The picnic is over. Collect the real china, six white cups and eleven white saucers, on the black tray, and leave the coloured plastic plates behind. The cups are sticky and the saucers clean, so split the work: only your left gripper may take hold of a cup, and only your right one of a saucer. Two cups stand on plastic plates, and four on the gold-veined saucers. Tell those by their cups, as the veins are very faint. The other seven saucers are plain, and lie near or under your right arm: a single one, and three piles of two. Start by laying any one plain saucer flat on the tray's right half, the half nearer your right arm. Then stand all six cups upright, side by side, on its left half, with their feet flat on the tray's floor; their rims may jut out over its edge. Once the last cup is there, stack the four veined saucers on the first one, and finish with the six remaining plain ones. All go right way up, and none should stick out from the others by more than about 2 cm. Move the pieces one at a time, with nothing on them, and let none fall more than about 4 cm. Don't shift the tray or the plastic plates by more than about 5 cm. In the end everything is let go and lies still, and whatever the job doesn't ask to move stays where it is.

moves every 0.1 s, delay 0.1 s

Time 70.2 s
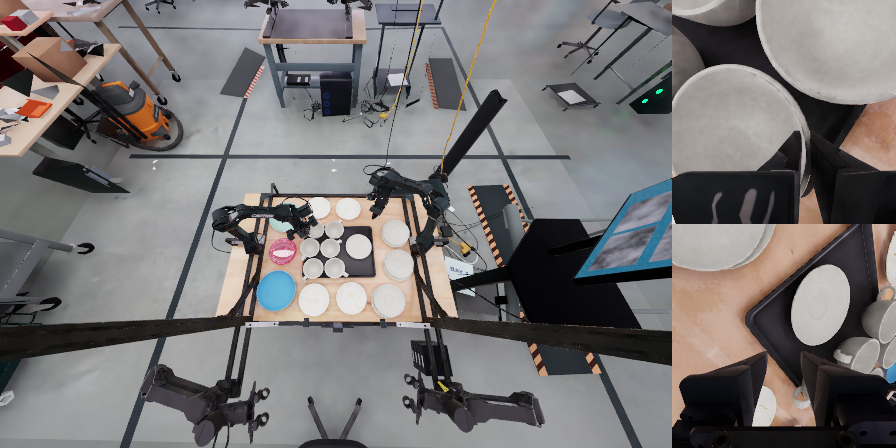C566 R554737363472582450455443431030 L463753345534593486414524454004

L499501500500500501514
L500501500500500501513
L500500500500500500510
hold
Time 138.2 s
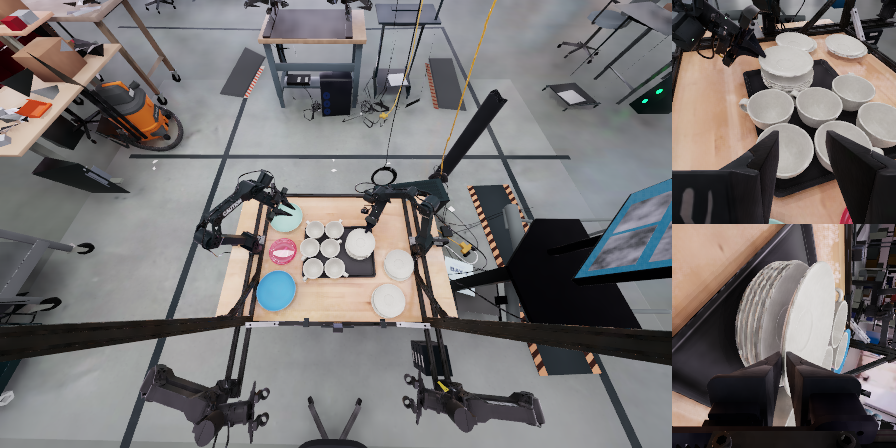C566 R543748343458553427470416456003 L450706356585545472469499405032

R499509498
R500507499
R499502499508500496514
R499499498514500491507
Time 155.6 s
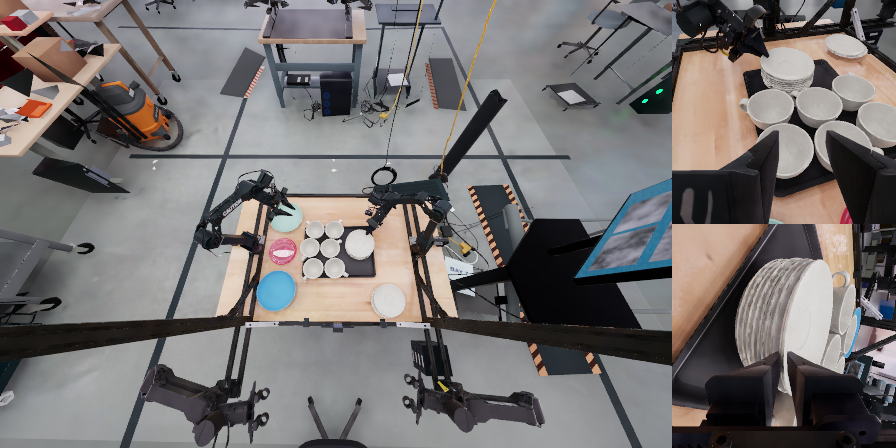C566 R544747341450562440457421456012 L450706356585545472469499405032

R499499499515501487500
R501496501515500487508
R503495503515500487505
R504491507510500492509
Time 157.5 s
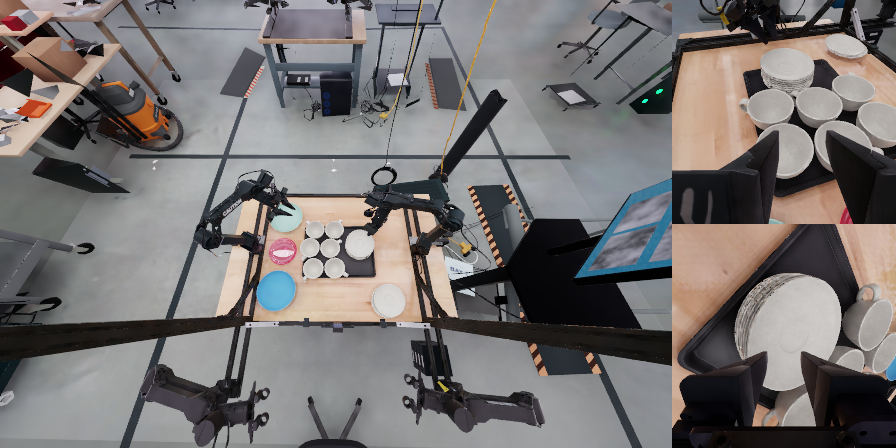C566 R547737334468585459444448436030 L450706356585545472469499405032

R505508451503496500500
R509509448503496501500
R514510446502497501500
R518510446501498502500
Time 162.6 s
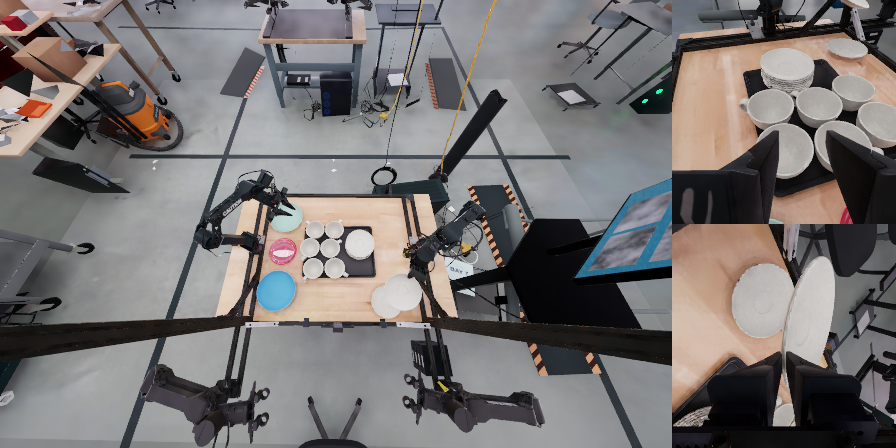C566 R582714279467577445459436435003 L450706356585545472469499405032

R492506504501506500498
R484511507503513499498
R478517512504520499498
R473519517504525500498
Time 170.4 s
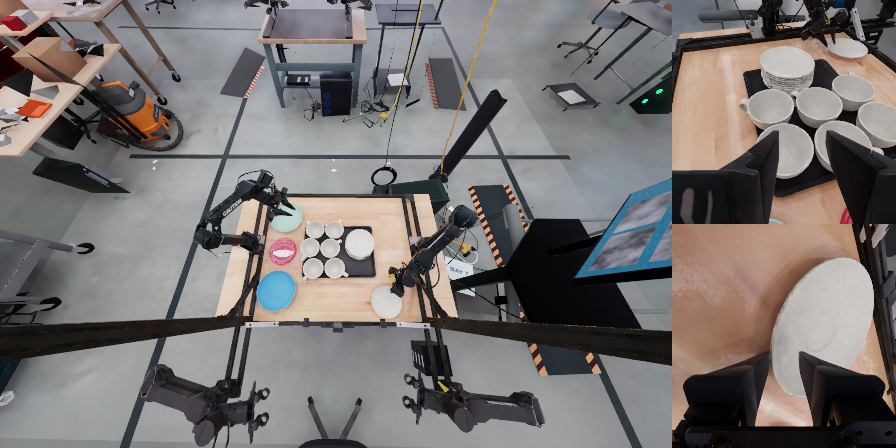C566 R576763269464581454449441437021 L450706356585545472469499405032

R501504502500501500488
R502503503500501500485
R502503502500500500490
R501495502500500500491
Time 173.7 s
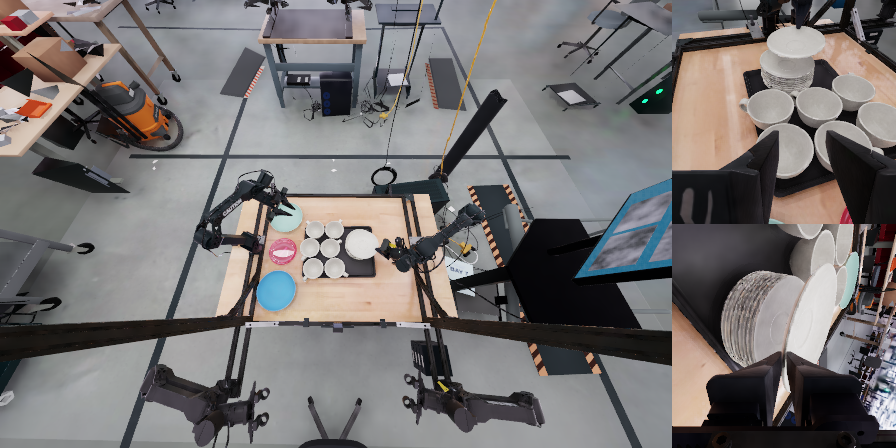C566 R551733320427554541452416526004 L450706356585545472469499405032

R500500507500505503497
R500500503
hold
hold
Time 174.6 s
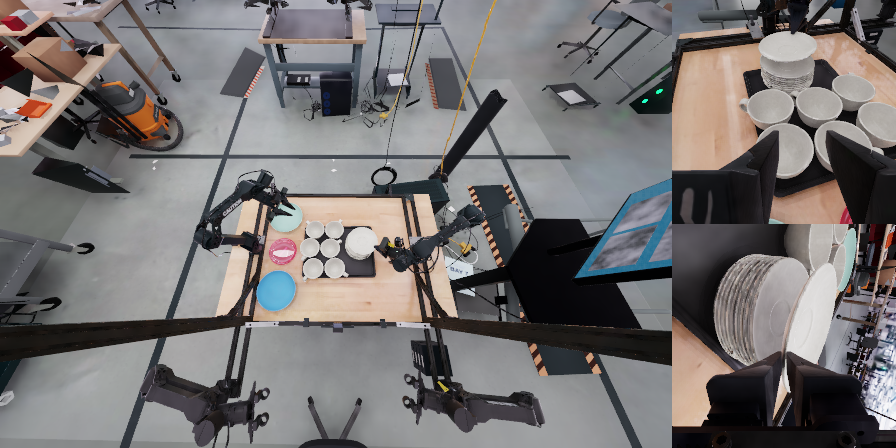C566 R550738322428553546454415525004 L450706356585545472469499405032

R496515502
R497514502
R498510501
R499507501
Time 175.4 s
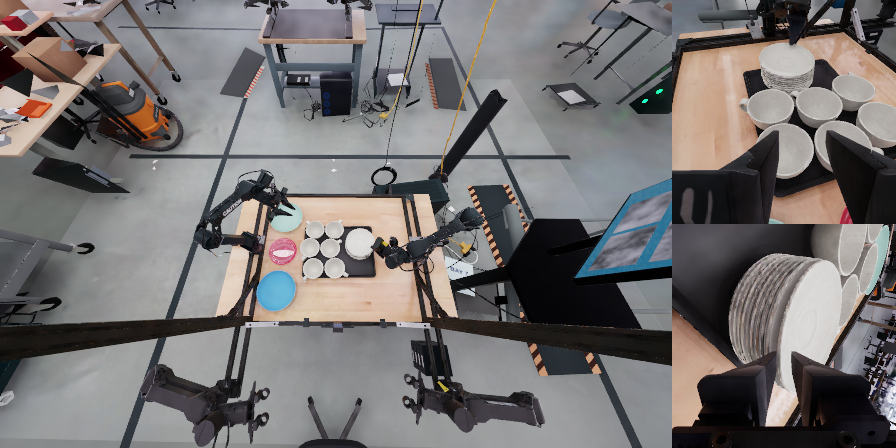C566 R549743323438567541441426532012 L450706356585545472469499405032

R500496499490499483508
R503494497489500483506
R507491495494500490509
R509488494498500497506
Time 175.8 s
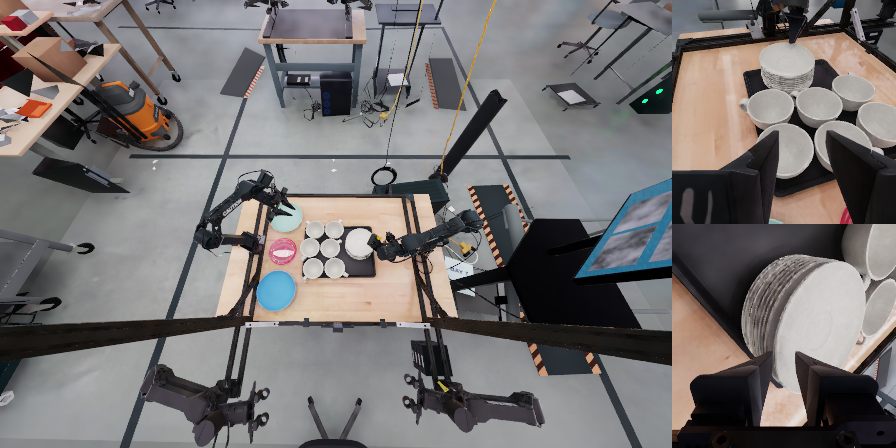C566 R550741322454583532427445539022 L450706356585545472469499405032

R517478489500500500508
R523469485500500500505
R526465483
R527465484
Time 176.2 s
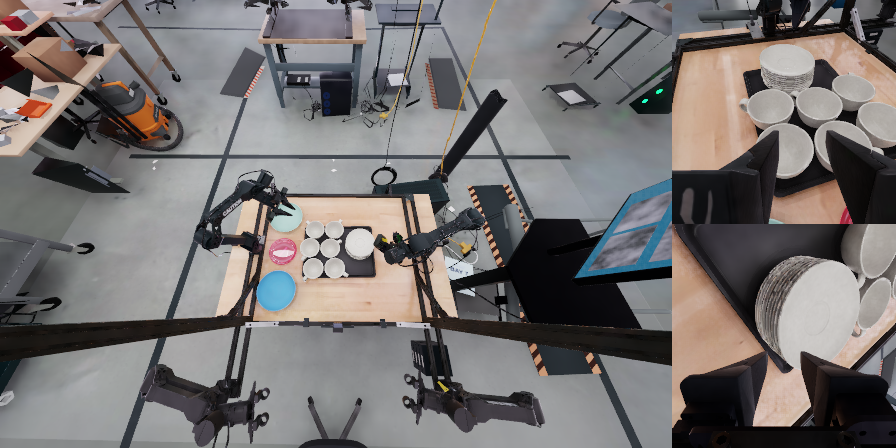C566 R558730317454583532427444539030 L450706356585545472469499405032

R527464483
R527465483
R516480490
R505493497
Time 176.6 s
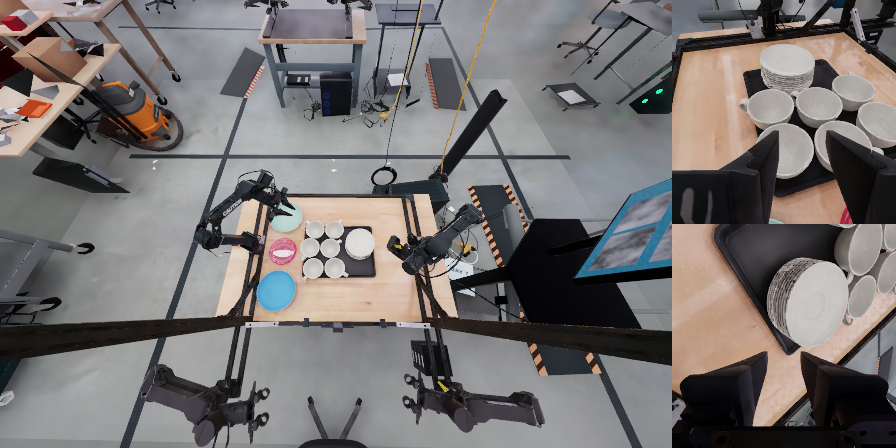C566 R568717311453582532428444540030 L450706356585545472469499405032

hold
hold
hold
hold
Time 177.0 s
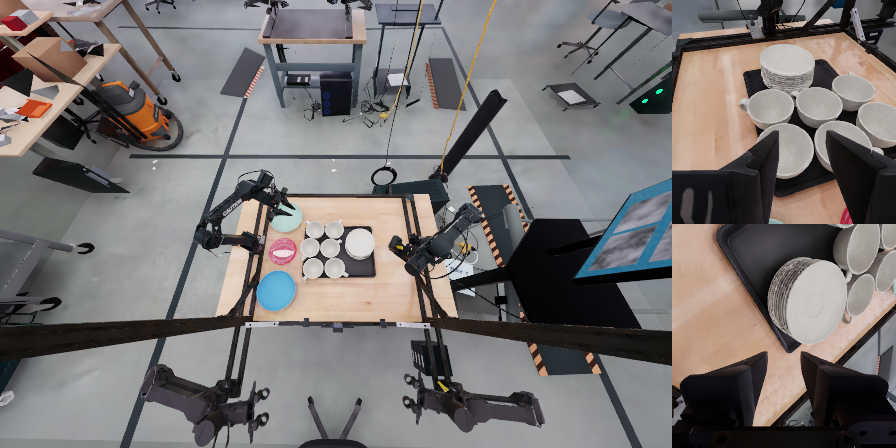C566 R567717311453582532427443539030 L450706356585545472469499405032

hold
hold
hold
hold
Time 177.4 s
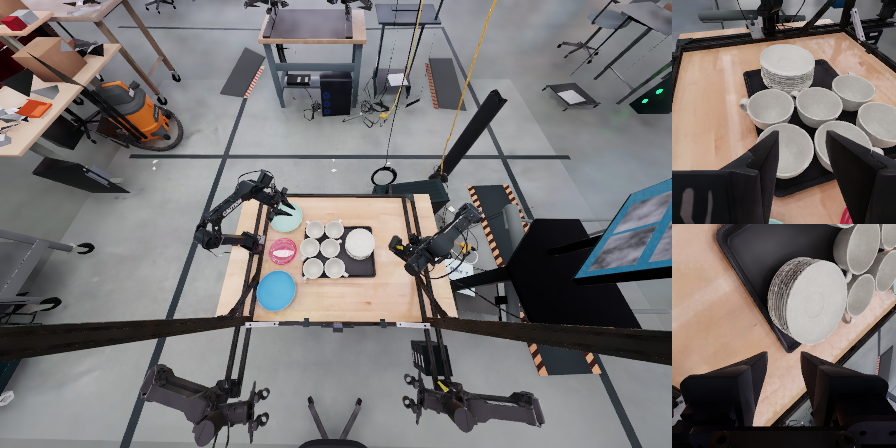C566 R567717311453582532427443539030 L450706356585545472469499405032

hold
hold
hold
hold
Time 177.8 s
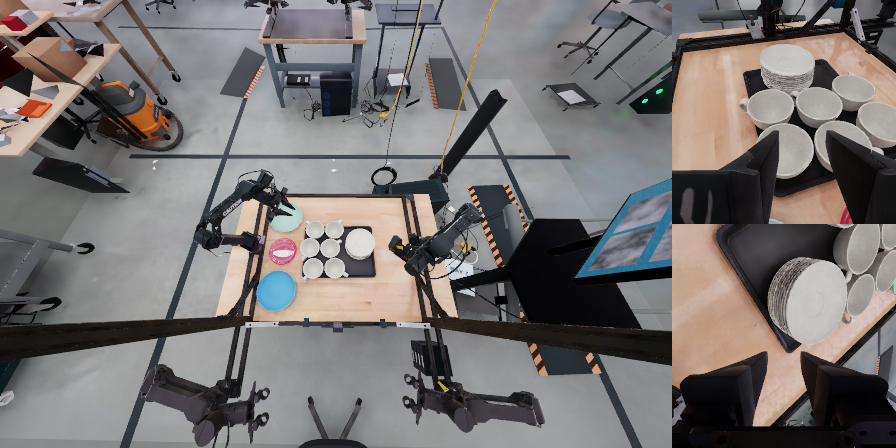C566 R567717311453582532427443539030 L450706356585545472469499405032

hold
hold
hold
hold
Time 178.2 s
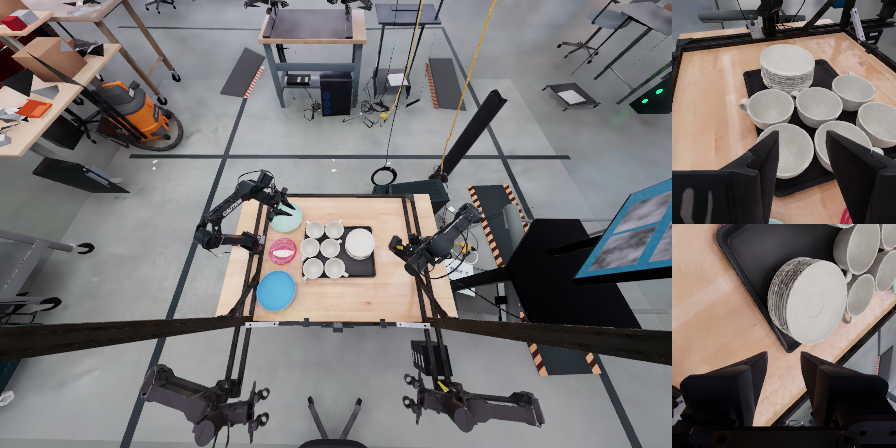C566 R567717311453582532427443539030 L450706356585545472469499405032

done
